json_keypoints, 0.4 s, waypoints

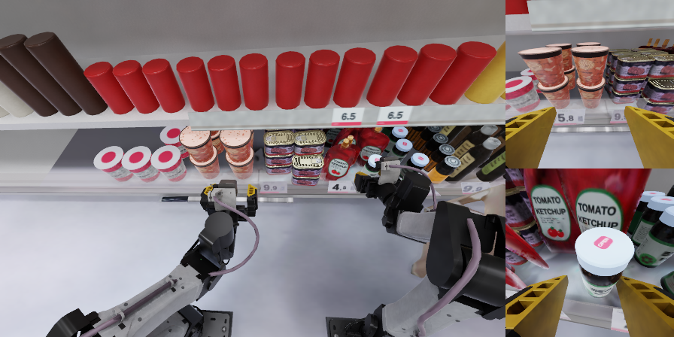R 446 -311 50, 91 12 -39, 12 -99 -2, 61. L 330 130 156, 99 0 -15, 0 -100 -1, 93. Camera 26 9 700, 56 10 -82, 5 -100 -8
{"right": {"points": [336.0, -324.8, 96.9, 440.6, -270.3, 50.6, 450.4, -351.2, 49.2]}, "left": {"points": [211.5, 129.8, 173.7, 329.9, 73.1, 155.2, 330.4, 185.9, 156.4]}}

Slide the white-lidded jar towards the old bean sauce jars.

{"right": {"points": [354.8, -327.9, 104.5, 462.3, -276.6, 61.2, 469.9, -358.1, 60.8]}, "left": {"points": [211.2, 130.1, 173.6, 329.5, 72.5, 155.4, 330.3, 186.4, 156.4]}}
